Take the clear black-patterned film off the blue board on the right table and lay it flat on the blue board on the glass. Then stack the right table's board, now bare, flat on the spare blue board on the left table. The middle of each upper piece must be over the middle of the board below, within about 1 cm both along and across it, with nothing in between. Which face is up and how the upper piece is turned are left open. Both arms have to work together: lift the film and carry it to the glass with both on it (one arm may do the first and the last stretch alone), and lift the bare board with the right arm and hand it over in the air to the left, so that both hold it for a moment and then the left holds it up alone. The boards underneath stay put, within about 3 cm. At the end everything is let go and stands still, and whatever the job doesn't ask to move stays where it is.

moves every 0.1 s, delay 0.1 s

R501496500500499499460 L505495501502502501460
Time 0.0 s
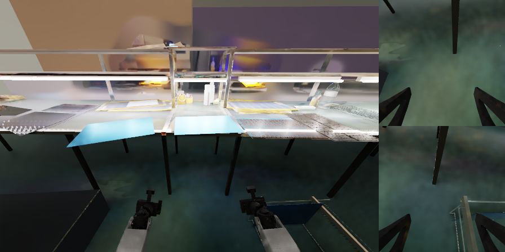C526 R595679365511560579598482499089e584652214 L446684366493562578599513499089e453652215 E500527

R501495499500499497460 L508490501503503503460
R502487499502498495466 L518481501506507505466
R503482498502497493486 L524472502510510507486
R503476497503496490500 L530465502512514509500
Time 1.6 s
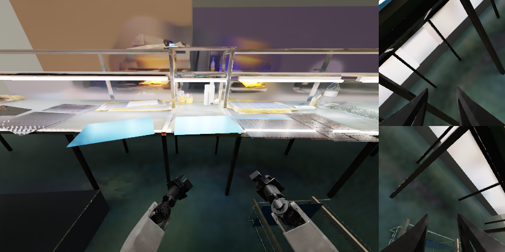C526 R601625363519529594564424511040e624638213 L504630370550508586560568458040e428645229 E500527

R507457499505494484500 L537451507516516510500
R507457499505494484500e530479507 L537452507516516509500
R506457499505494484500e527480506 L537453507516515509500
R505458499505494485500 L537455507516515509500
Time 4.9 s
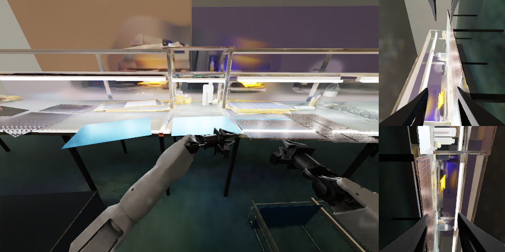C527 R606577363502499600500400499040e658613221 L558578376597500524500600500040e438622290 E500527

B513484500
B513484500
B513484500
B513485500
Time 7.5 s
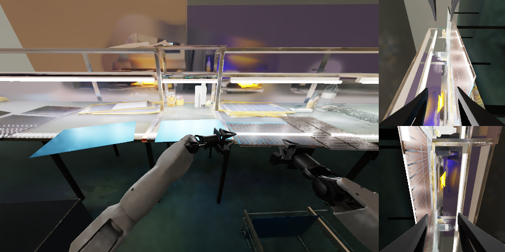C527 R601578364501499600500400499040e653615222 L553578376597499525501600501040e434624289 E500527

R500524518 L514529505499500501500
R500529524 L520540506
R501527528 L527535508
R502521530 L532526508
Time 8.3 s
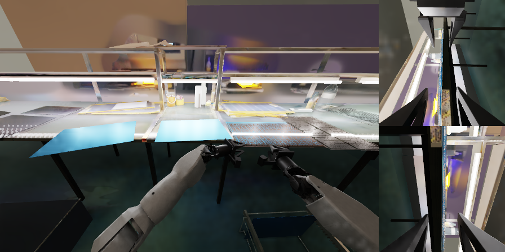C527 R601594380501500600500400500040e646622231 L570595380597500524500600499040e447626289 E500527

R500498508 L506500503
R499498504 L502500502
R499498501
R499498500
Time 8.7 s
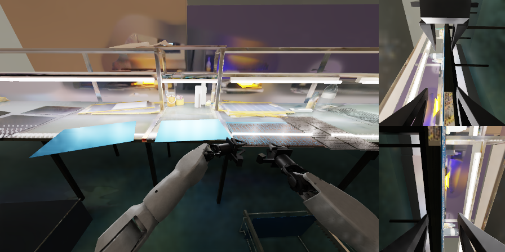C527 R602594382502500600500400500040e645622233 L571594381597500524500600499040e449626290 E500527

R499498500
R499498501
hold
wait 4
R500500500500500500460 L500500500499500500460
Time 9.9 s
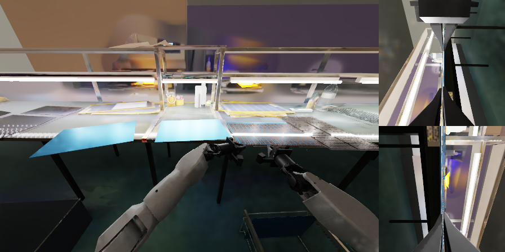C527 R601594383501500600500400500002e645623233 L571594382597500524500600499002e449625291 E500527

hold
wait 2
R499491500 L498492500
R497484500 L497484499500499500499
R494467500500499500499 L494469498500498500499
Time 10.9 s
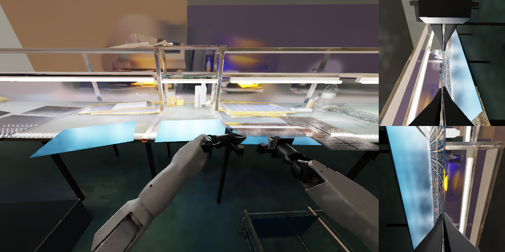C527 R595575383495500600500400500000e647618241 L566575380595501531499600499000e444623292 E500527

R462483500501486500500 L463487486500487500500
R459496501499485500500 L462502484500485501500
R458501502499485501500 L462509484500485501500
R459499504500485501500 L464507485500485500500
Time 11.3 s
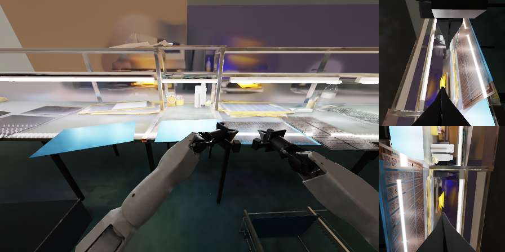C527 R578571382474500596499400500000e645617247 L551570375587500550500600499000e435626286 E500527

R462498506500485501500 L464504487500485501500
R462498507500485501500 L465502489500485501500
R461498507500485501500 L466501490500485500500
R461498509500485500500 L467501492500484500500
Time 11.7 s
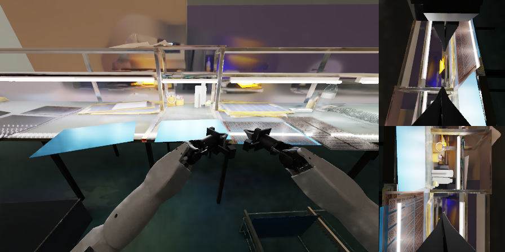C527 R562572385453500588499400499000e640619254 L537570371574500568500600499000e427631278 E500527

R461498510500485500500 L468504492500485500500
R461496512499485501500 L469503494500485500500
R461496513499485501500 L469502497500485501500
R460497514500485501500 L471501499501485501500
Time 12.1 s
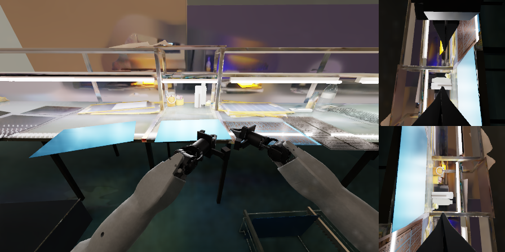C527 R545571388435500576499400500000e633619264 L524571370557501582500600498000e422633272 E500527

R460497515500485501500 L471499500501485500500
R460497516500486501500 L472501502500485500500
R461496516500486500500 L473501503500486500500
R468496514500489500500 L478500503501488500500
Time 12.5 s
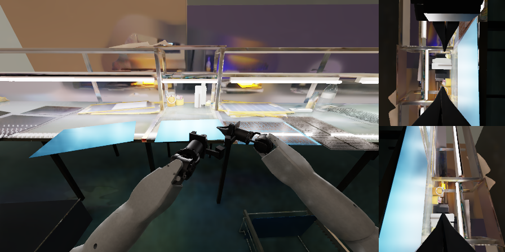C527 R529572394420500560499400499000e624619275 L513571371538501593500600499000e420634270 E500527

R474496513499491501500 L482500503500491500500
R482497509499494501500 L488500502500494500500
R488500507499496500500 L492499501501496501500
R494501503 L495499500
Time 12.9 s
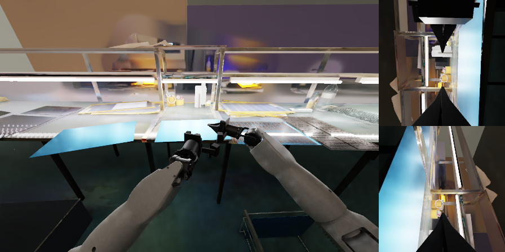C527 R521570397414499552500400499000e617617283 L507571373529501596500600499000e419634270 E500527

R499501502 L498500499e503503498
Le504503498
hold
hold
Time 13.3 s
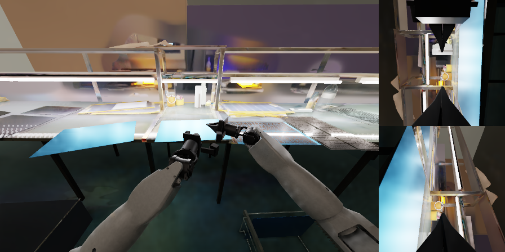C527 R520570398414499551500400499000e616617284 L507571373528501596499600499000e419634270 E500527

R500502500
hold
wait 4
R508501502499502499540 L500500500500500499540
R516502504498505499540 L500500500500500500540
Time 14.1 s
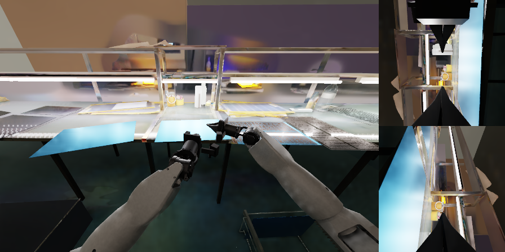C527 R521571398414501552500400500010e617616283 L507571372528501596499600499009e420634269 E500527

R532502509495510497540 L500500500499500500531
R544501512493513496540 L500499500500500500510
R558502515491517495540 Le505504498
R565503517490519494532 Le506504498
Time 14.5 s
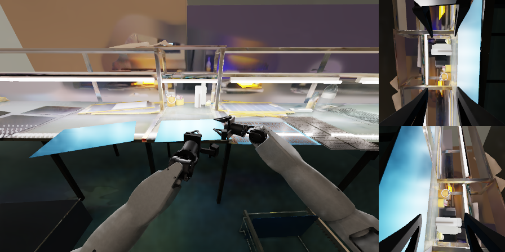C527 R537572404425511566495401511074e623614281 L507571372528501596499600499040e420634269 E500527

R566504516490520493516
R565504516490520494506
R565502516491519494500
R566501517490519494500
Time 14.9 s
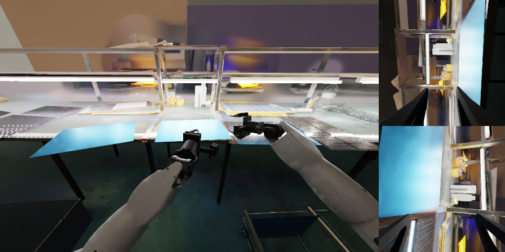C527 R562576410447529580492405529089e631609278 L507571373528500596500600500040e421635269 E500527

R568499519490520493500
R569497519491521493500
R567497518491520493500
R566498518491520494500
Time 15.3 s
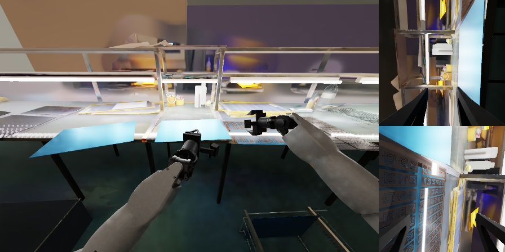C527 R589577417475545586494411545089e635602279 L507571372528501596500600499040e421635269 E500527

R559500516492518495500 Le505503498
R552500514493516495500 Le505503498
R537506512495511496500 L502501500
R527512511497508497500 L503500501500502500500
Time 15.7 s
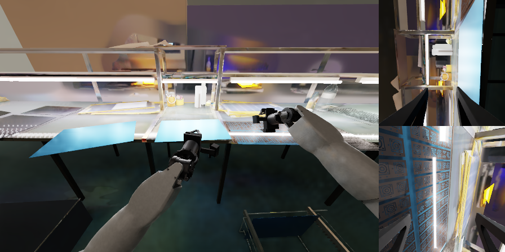C527 R610578423497555583500417555089e636596282 L507571372528501596500600499040e422636268 E500527

R514517508498504499500 L505500501500504500500
R506520506 L507501501500506500500
R500518504 L508501502500507500500
R498517503 L510503503500508500500
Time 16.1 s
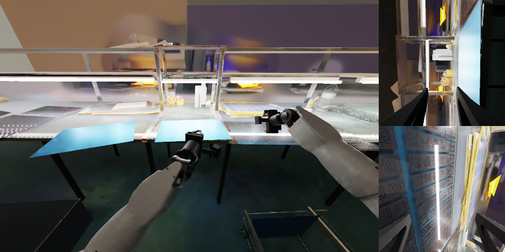C527 R615584425501557582501418557089e636596283 L511571372536501593499600500040e422636268 E500527

R499511495 L512505503499510500500
R500508488 L513505503499511500500
R499509478 L513504503500511500500
R499509472 L513503503500511500500
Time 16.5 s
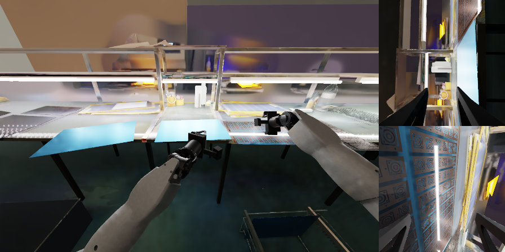C527 R614584423501555583501417555089e638598280 L517573372551501586499600499040e422636268 E500527

R500510469 L513503503500511500500
R501509469 L513502503500511500500
R501510470 L513501503500511500500
R500510471 L513500504500510500500
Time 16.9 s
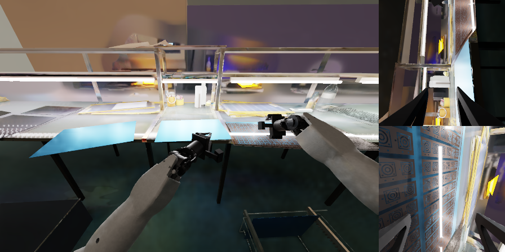C527 R614584411501555583501417555089e644599272 L524575371565502576499600498040e422635269 E500527

R500509478 L512500504501510500500
R500509485 L514501503501511500500
R500500492 L514502503500511500500
R499492495 L514501503500511500500
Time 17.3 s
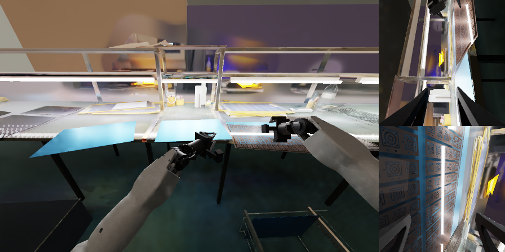C527 R615584405501556583501417556089e648599267 L529576372576502565499600499040e423633272 E500527

R495485490501500500500 L515500502500512499500
R492482485505500500500 L515500503500512499500
R489487476509500499500 L515501504500511500500
R494497479508500499500 L509500503500506500500
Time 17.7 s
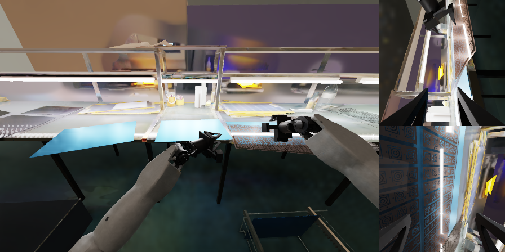C527 R611577400501550587501413550089e649599264 L535577372586502551499600499040e424632276 E500527

R491509476507500499500 L508498502500506499500
R493507481506500500500 L506499501500505499500
R489506476506500499500 L509501503500506500500
R491503479506500499500 L506499502501504500500
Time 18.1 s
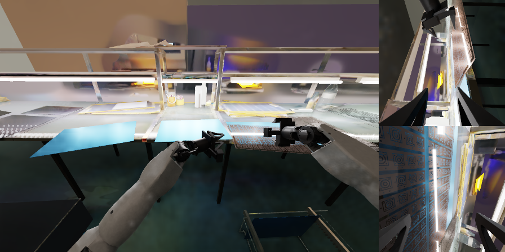C527 R608580392501542591501409542089e653601254 L538577372590501544499600499040e426630278 E500527

R491499476508500499500 L509499502501507500500
R492502479507500500500 L506499502500505500500
R487506470509500499500 L507500504500505500500
R484504462513500499500 L510500502500508499500
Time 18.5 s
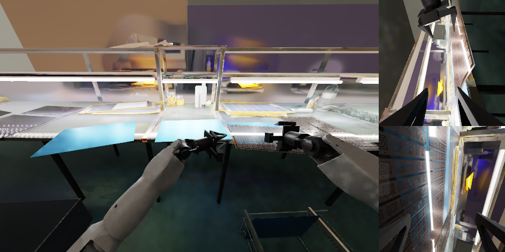C527 R605578384502531595501405531089e656602245 L541577372593501537499600499040e427629281 E500527

R480503454516500499500e509508454 L511501502500508500500
R478504448517500499500e506512449 L509499503500507500500
R477504445518500499500e501517447 L507498502500506500500
R476503443519500499500e497522446 L506498503500504499500
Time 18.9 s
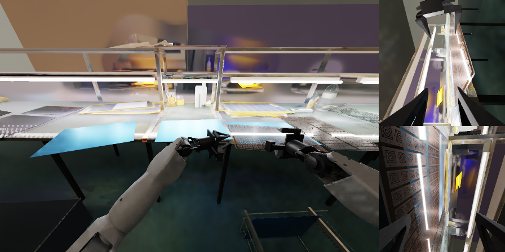C527 R601577373502517599501401517089e657605235 L545578372596501527499600499040e429627284 E500527

R478503448517500499500e494523451 L505499502500503499500
R481503454515500499500e491523456 L504501501
R485504466510500500500e492518467 L502499501
R491504477506500500500e494512478 L500498501
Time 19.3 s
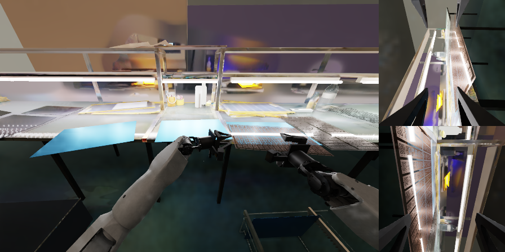C527 R596577361503502600499400502089e656610226 L547578372597501524500600499040e431626285 E500527

R496505490
R499501498
R501497500
R501497500
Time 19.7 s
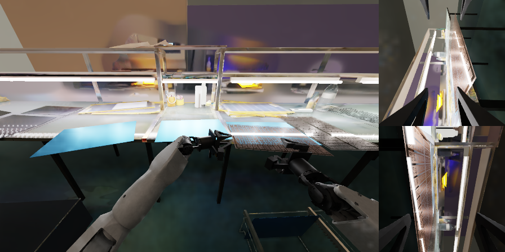C527 R594579358502501600500400501089e655612221 L547578372597501524500600499040e431626285 E500527

R501497500
R501497500
R500498500
hold
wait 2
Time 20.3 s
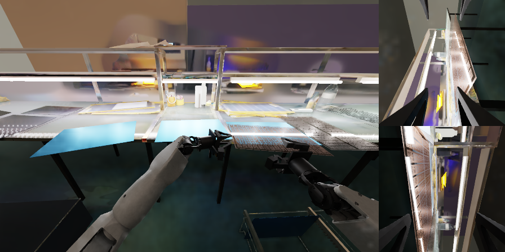C527 R594578358502500600500400500089e655612221 L547578372597501524500600499040e431626285 E500527

hold
R503505502500501500460 L503507501500502500500
R505510505500502500460 L505513503500503500500
R511521510500504501466 L509525507500504501500
R513530513499505501486e482524498 L514534507500506501500
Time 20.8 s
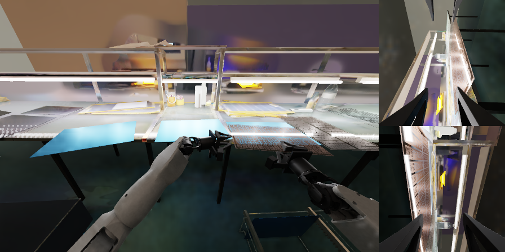C527 R597580360505499600499400499042e653615222 L548582373598500520501600499040e433627286 E500527

R515532519499506501500e478528503 L522534509499505501500
R513531523499505501500 L529527509499504500500
R509520526499503501500 L534513506e521493513
R508507527 L535503504e518490514
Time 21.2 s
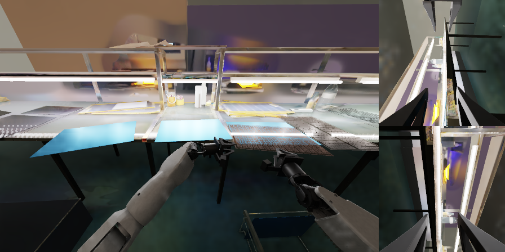C527 R601594369511502599500400502040e647622224 L559594376599500514501600497040e440627287 E500527

R506498522e485513516 L525498504
R503498517e486513513 L516495506
R500503512 L513500503
R500505511 L511502503
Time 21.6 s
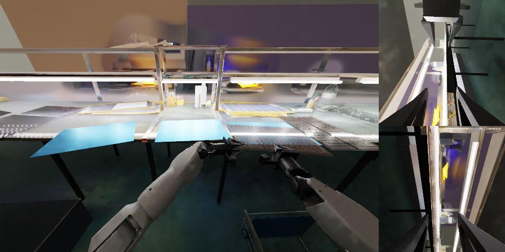C527 R603592376512500599500400500040e643625229 L567593378599500513501600499040e445624291 E500527

R501502506 L507503501e500495505
R500500503 L503501500e497495504
L498499502
L495499503
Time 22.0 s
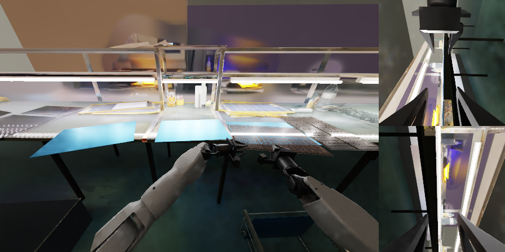C527 R604593377512500599500400500040e642626230 L570594377599500513500600499040e446624292 E500527

L497501502
hold
hold
hold
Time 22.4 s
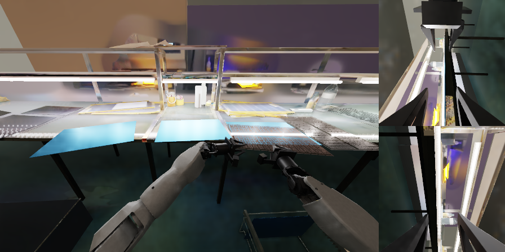C527 R604593377512500599500400500040e642626230 L569594378599500514500600499040e446623292 E500527

hold
R500500500500500500460 L500500500500500501460
R500500500500500500460 L500500500500500501460
R500500500500500500476 L499499501500500500476
hold
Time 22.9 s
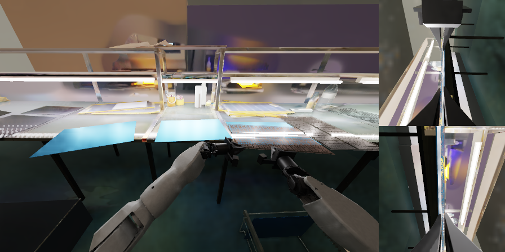C527 R604593377512501599500400501002e642626230 L569594378599500514500600499002e445623292 E500527

R500498500 Le495496503
Re496504500 Le495496503
Re496504499
hold
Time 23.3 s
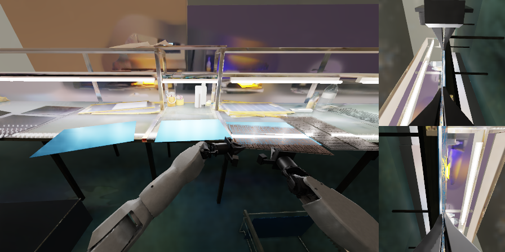C527 R603593378512501599500400501002e642627230 L569594378599500514500600499002e444622293 E500527

hold
hold
R498493500 L499492499
R497485500 L498485499
R494469501501499500499 L494468499501499500498
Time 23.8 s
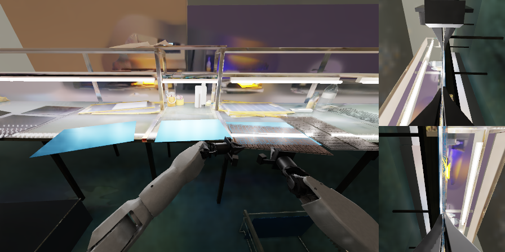C527 R603593378512502599501400502002e642626232 L568593378599501514499600498002e443621293 E500527

R490454501501498500499 L492455497502498500498
R482448503501494500499 L484450495502495499498
R476450504502492500499 L478452493501492499498
R468467506501488500499e496496523 L469470490501488500498
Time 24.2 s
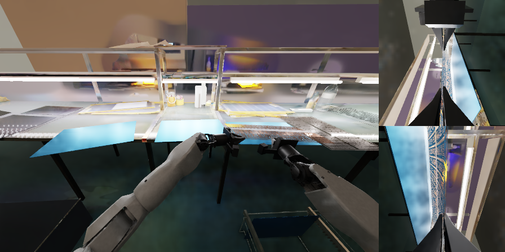C527 R598574379505500600500400500002e643623239 L563575377598501521499600499002e438619294 E500527

R461482507500485500499 L463484489501485500499
R457495509500483500499 L461498488500484500499
R455502510499483500499 L461505489499483501499
R456502511499483500499 L464505491499483501499
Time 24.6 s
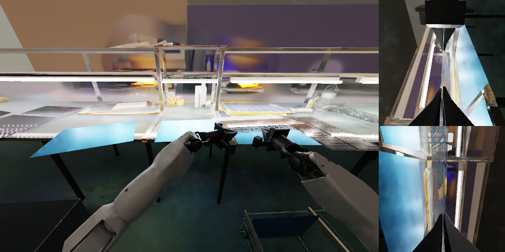C527 R582570382483500599500400500002e641622247 L548570373591501542500600499002e428622288 E500527

R457501512500483500499 L465502492500483500499
R458497513500483500499 L466500494501483500499
R457498514500483500499 L467501495500484500499
R457498516500483500499 L468501497500484500499
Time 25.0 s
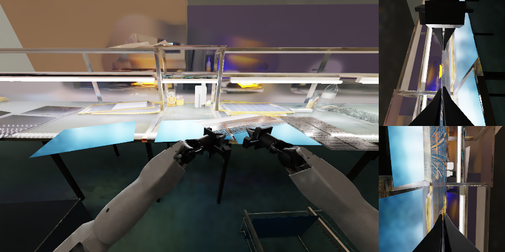C527 R565571387461500592500400500002e636623256 L535571370578501562500600498002e420626279 E500527

R456498516500482500499 L469500499501483501499
R456497517500482500499 L470500501501483500499
R457496518500483500499 L470499502500483500499
R455496520500483500499 L471499505500483500499
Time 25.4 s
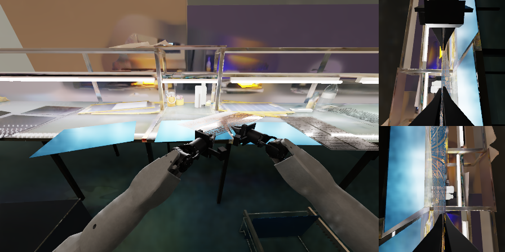C527 R548571394439500580500400500002e628622267 L523571371561501579500600499002e415628274 E500527

R455497521501483500499 L471499507500483500499
R456495521501484500499 L473499509501484500499
R457496520500484500499 L475499509501485500499
R464496518500487500499 L479499509501487500499
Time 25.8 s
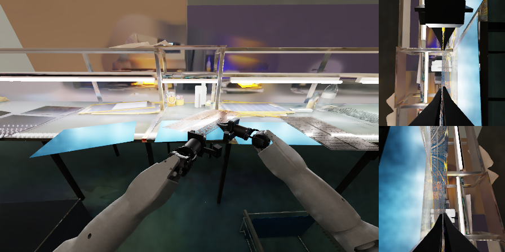C527 R532571403423500564500400501002e618619280 L513571374541501591500600498002e414629273 E500527

R470495515501489500499 L482498509500489500499
R479497510500493500499 L488498506500493500499
R485497507500495500499 L492498505500496500499
R493498503 L497499503
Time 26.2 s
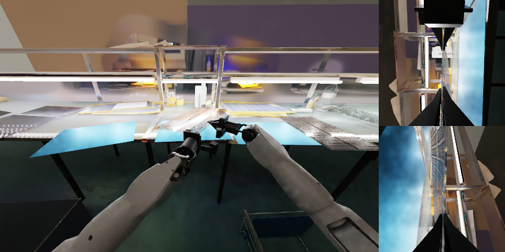C527 R522570407416500554500400500002e611616287 L507571376531501595500600499002e414628273 E500527

R496499501 L498499501
L499499500
R498499499
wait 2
R499499500500500500539
R499499500500500500539
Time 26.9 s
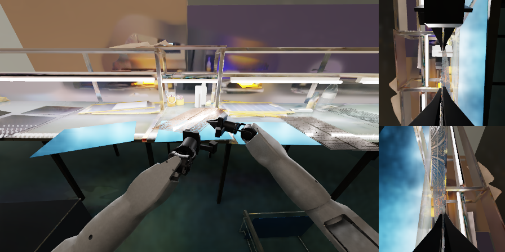C527 R522570407415500553500400500012e610616288 L507571376530502595500600498002e414628273 E500527

R506500496500500500529
R513500493500500500509
R525501485 Le508507497
R538502480499502500500 Le509508497
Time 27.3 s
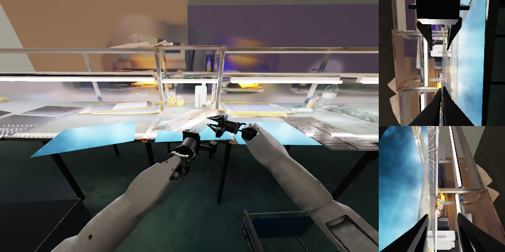C527 R524568404415499552500400499040e614616285 L506571377530502595499600498002e414628273 E500527

R553506478499507499500
R561510478499511499500 L503504499
R565513480499514499500 L500505500
R566515481498516499500 L500508500
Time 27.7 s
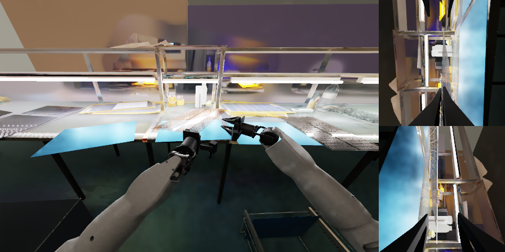C527 R547568396422499563500400498040e628617272 L507571376530502595500600499002e415630273 E500527

R565515481498517499500 L500512500
R562515480499516499500 L499516501
R538513487499510499500 L499511501e506509491
R536514488498510499500 L499512501e506510490
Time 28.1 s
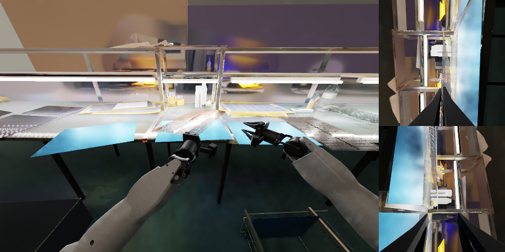C527 R571571390437500577500400499040e641617256 L507576376531502595500600498002e416632270 E500527

R526507492499508500500 L500508500
R534508488500509500500 L499510500
R529508492499508500500 L499507501
R536510489499509499500 L499511501
